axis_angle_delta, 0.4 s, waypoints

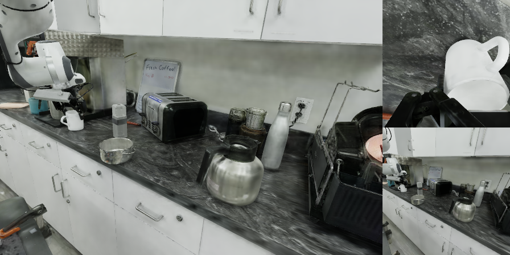R 449 497 61, 23 19 -95, -60 80 1, 71. Camera 128 -471 379, 74 58 -35, 64 -76 9

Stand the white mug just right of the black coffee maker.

position: 0.7 0.8 -0.6; rotation: -0.25 -0.84 0.49 1.2; gripper: 8.8
